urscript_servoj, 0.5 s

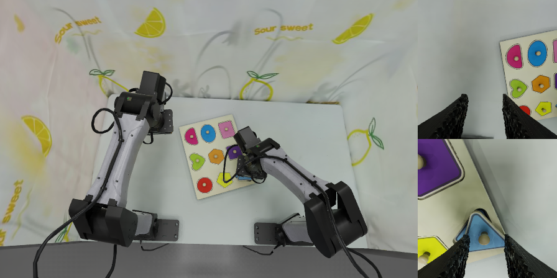R joints 30 88 48 -50 0 37, 207 -109 32, 1 0 -100, -13 -99 0, 41. L joints -8 86 83 -73 -1 -14, 304 193 194, 23 -1 -97, 9 -100 3, 42. Camera -5 42 910, 36 -1 -93, 3 -100 2
servoj([0.5277, 1.5321, 0.8448, -0.8690, -0.0015, 0.6497]) # right
rq_move(145) # right
servoj([-0.1363, 1.5062, 1.4454, -1.2785, -0.0172, -0.2376]) # left
rq_move(141) # left

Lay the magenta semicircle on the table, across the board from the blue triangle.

servoj([0.5373, 1.5666, 0.8219, -0.8114, 0.0006, 0.6596]) # right
rq_move(237) # right
rq_move(143) # left
